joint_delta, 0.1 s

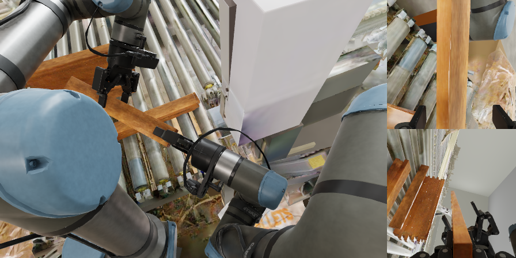R joints -18 -118 -135 73 91 -105, 298 211 242, 26 97 0, -25 7 97, 17. L joints -74 -99 -91 -123 113 112, 351 374 249, -73 18 -66, -64 17 75, 80. Camera 67 -10 743, 45 24 -86, 27 -96 -13

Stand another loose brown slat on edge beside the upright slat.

R500497500509500288484 L487454531441516463458
